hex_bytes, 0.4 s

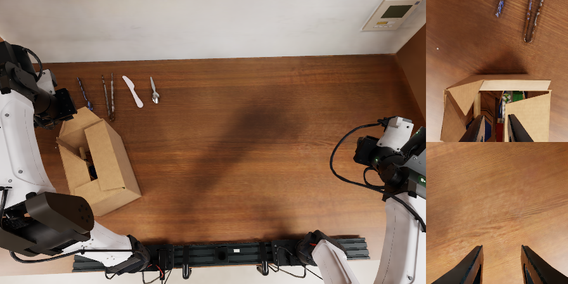R 426 587 228, 20 71 67, 96 1 -29, 30. L -399 551 292, -19 95 26, 90 6 44, 19. Camera 793, 0 93 36, 100 0 0

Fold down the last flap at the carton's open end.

800800800800800800ADA8007FB80481A80580AC91
